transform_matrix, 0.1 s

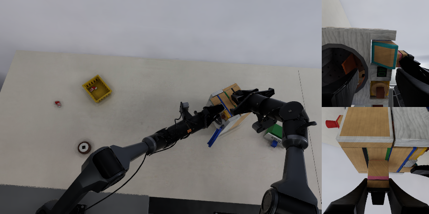R 436 -297 234, 60 36 -71, -52 85 -1, 31. L 400 -235 169, 52 -85 2, 0 2 100, 59. Camera 71 -36 966, 39 2 -92, 6 -100 0
right matrix: -0.602 -0.524 0.603 0.436 -0.376 0.852 0.365 -0.297 -0.705 -0.007 -0.710 0.234; gripper: 0.031
left matrix: 0.853 -0.001 0.522 0.400 0.522 0.022 -0.853 -0.235 -0.010 1.000 0.020 0.169; gripper: 0.059

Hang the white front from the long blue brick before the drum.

right matrix: -0.602 -0.523 0.603 0.435 -0.374 0.852 0.366 -0.295 -0.705 -0.005 -0.709 0.234; gripper: 0.000
left matrix: 0.856 -0.004 0.517 0.396 0.517 0.025 -0.855 -0.237 -0.009 1.000 0.023 0.172; gripper: 0.060
